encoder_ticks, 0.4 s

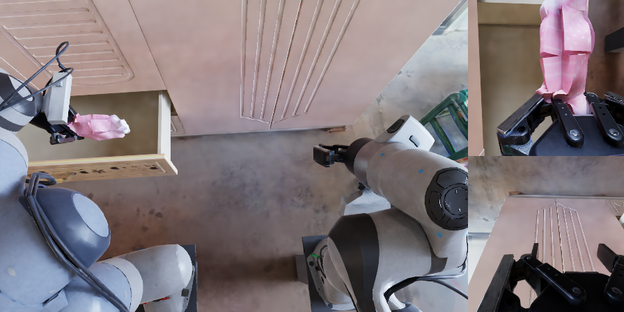R joints 6 -87 11 -164 7 108 8, 247 -202 805, 50 1 -86, -1 100 0, 88. L joints 10 -6 22 -131 -10 118 -54, 410 486 619, -2 -24 -97, -100 -3 3, 30. Camera 31 47 1445, 31 -1 -95, -7 -100 -1
2111,1059,2178,185,2133,3272,2143,88,2166,1985,2297,554,1932,3387,1428,30

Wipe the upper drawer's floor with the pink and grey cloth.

2111,1059,2178,185,2133,3272,2143,88,2208,1839,2321,418,1981,3376,1467,0
